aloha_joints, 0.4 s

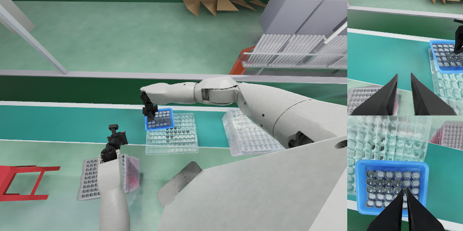R joints -50 -25 77 58 20 33 74, 575 -101 101, -31 15 -94, 46 89 -1, 8. L joints 1 19 -20 -90 8 34 15, 592 118 144, 65 -39 -65, -52 -86 0, 29. Torso joints -158. Base. Head -38 63. Camera 185 10 900, 35 -27 -89, -62 -78 -1
[0.019, 0.328, -0.345, -1.573, 0.143, 0.597, 0.259, 0.32, -0.871, -0.443, 1.353, 1.011, 0.342, 0.568, 1.299, 0.09, -0.158, 0.000, 0.000, 0.000, -0.660, 1.101]

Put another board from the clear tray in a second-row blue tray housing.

[0.019, 0.328, -0.345, -1.573, 0.143, 0.597, 0.259, 0.33, -0.872, -0.427, 1.354, 0.984, 0.348, 0.577, 1.283, 0.00, -0.158, 0.000, 0.000, -0.001, -0.660, 1.103]
